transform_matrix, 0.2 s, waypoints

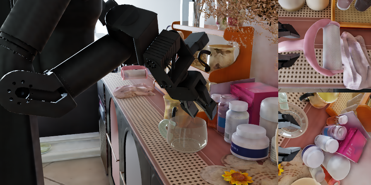R 296 -240 110, 57 20 -80, 52 -84 16, 47. L 240 521 71, 26 -11 -96, -96 -7 -26, 40. Camera 1 -900 363, 19 94 -27, 98 -20 -1
right matrix: 0.641 0.516 0.568 0.296 0.503 -0.842 0.198 -0.240 0.580 0.159 -0.799 0.110; gripper: 0.047
left matrix: 0.039 -0.964 0.265 0.240 -0.991 -0.070 -0.110 0.521 0.124 -0.258 -0.958 0.071; gripper: 0.040

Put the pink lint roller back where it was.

right matrix: 0.641 0.516 0.568 0.296 0.503 -0.842 0.197 -0.239 0.580 0.160 -0.799 0.110
left matrix: 0.040 -0.963 0.267 0.242 -0.991 -0.072 -0.113 0.531 0.128 -0.260 -0.957 0.056; gripper: 0.000
